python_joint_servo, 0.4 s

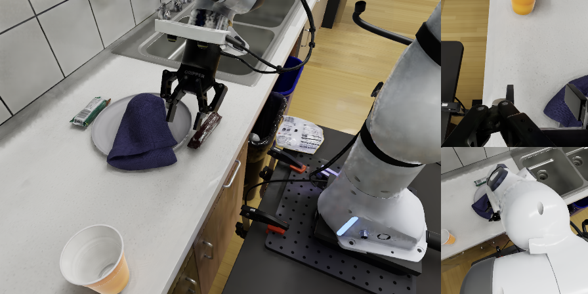R joints -11 -7 -5 -149 48 116 39, 382 49 216, -2 71 -71, 100 2 -1, 59. Camera 129 420 625, 28 -61 -74, -91 -41 0
arm.servo_j([-0.198, -0.126, -0.087, -2.608, 0.834, 2.017, 0.682])
arm.gripper.move(0.059)

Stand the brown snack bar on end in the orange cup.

arm.servo_j([-0.321, -0.083, -0.170, -2.531, 0.566, 2.112, 0.710])
arm.gripper.move(0.060)
